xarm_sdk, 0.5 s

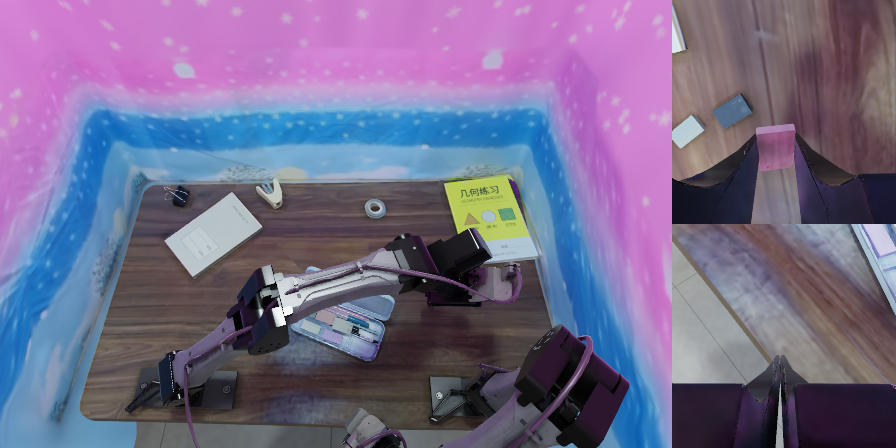R -64 -42 57, 58 68 -45, 77 -63 5, 0. L 184 -240 114, 4 -59 -81, -99 11 -13, 25. Camera -90 -18 891, 49 2 -87, 3 -100 -1
right.set_servo_cartesian([-63.8, -41.6, 56.8, 173.8, -63.2, 56.3])
right.set_gripper_position(0)
left.set_servo_cartesian([184.4, -240.0, 113.6, -171.0, -35.3, -101.4])
left.set_gripper_position(247)

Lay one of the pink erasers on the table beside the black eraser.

right.set_servo_cartesian([-63.6, -41.7, 56.7, 173.8, -63.2, 56.3])
left.set_servo_cartesian([206.6, -262.4, 37.6, -180.9, -35.7, -69.3])
left.set_gripper_position(142)
